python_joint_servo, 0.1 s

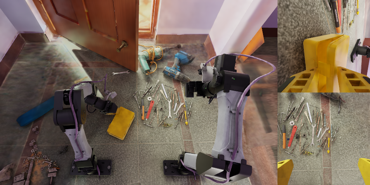R joints -12 78 97 -84 -6 -11, 273 -271 301, 44 1 -90, 1 -100 -1, 94. L joints 5 113 67 -67 52 35, 280 123 66, -17 -80 -57, -24 -53 81, 27. Camera -93 8 873, 53 -1 -85, 0 -100 2
right.servo_j([-0.203, 1.354, 1.687, -1.464, -0.101, -0.196])
right.gripper.move(0.094)
left.servo_j([0.083, 1.979, 1.178, -1.162, 0.902, 0.610])
left.gripper.move(0.027)

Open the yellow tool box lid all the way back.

left.servo_j([0.040, 1.877, 1.154, -1.122, 0.785, 0.471])
left.gripper.move(0.022)
